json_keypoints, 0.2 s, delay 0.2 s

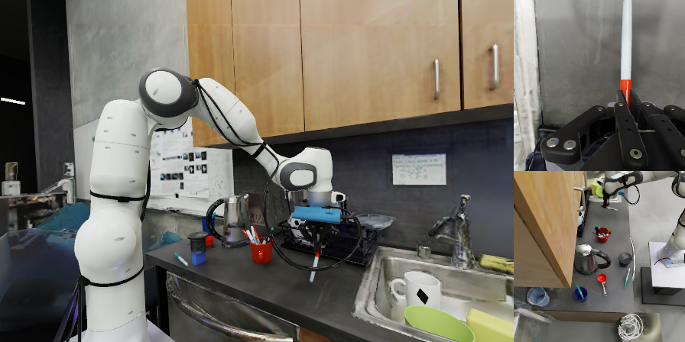R 483 -301 90, 11 8 -99, -16 98 6, 11. Camera -184 -547 377, 81 59 -2, 59 -81 -4
{"arm": {"points": [469.3, -311.1, 208.4, 485.5, -316.5, 88.7, 480.5, -286.1, 90.6]}}

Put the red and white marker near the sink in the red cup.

{"arm": {"points": [421.5, -217.0, 261.8, 485.4, -182.2, 165.8, 475.8, -164.7, 167.8]}}
